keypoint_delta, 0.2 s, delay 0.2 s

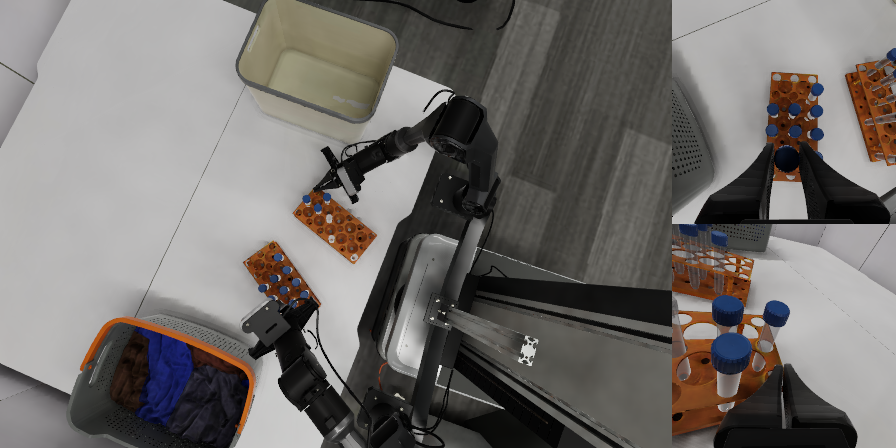R -34 962 216, -83 40 -38, -51 -28 81, 0. L -117 811 -89, -33 86 40, 77 0 64, 20. Camera 1033, 1 99 12, 100 -1 0

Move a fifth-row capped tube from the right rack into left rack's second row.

R503506500504507500504508500 L496528481478497490500497502
